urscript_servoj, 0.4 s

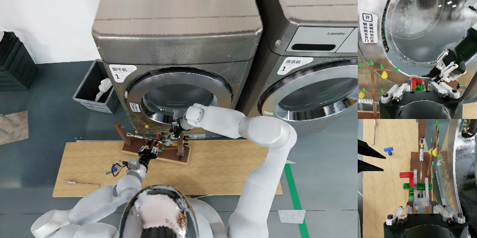R joints 60 70 -111 91 93 -20 -27, 510 23 427, 8 47 -88, 98 -18 -1, 30. L joints 45 -37 13 -141 -78 20 -59, 449 89 502, 86 -27 -44, -21 -96 19, 25. Camera 41 -41 1491, 47 1 -88, -3 -100 -2
servoj([1.0407, 1.2206, -1.9444, 1.5810, 1.6182, -0.3509, -0.4746]) # right
rq_move(176) # right
servoj([0.7905, -0.6417, 0.2297, -2.4653, -1.3585, 0.3427, -1.0299]) # left
rq_move(190) # left

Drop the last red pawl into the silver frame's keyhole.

servoj([1.0330, 1.2391, -1.9332, 1.5672, 1.6293, -0.3594, -0.4714]) # right
rq_move(255) # right
rq_move(187) # left
